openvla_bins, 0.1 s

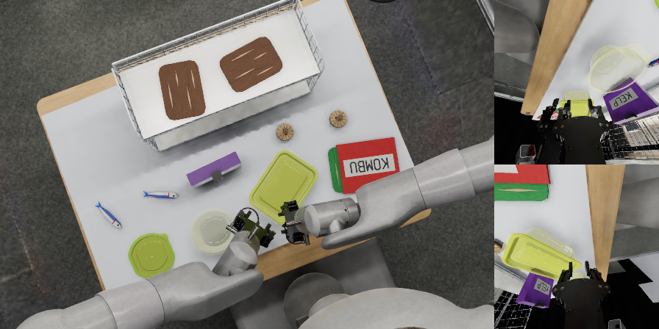R 87 130 1312, -26 13 96, 18 98 -9, 32. L 22 129 1290, 18 -22 96, -83 -55 4, 44. Camera 1378, 0 -8 -100

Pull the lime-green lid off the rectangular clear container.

128 127 129 129 128 128 0 128 128 128 128 128 128 158
